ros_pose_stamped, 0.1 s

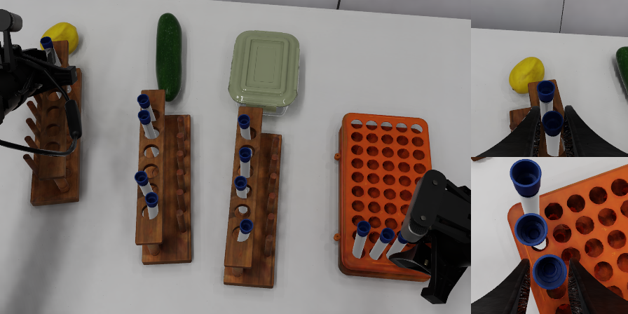R 268 -214 76, 16 47 -87, 94 -34 -1, 24. L 485 292 129, 83 -2 -56, 1 -100 6, 15. Camera 11 -25 739, 49 5 -87, 9 -100 0
right_pose: {position: {x: 0.2685, y: -0.2144, z: 0.0760}, orientation: {x: -0.791, y: -0.556, z: -0.206, w: 0.151}}
right_gripper: {position: 0.0242}
left_pose: {position: {x: 0.4847, y: 0.2920, z: 0.1287}, orientation: {x: 0.882, y: 0.020, z: 0.470, w: 0.023}}
left_gripper: {position: 0.0147}

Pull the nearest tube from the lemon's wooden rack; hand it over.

right_pose: {position: {x: 0.2655, y: -0.2206, z: 0.0925}, orientation: {x: -0.790, y: -0.556, z: -0.207, w: 0.151}}
right_gripper: {position: 0.0251}
left_pose: {position: {x: 0.4851, y: 0.2922, z: 0.1725}, orientation: {x: 0.880, y: 0.018, z: 0.474, w: 0.023}}
left_gripper: {position: 0.0073}
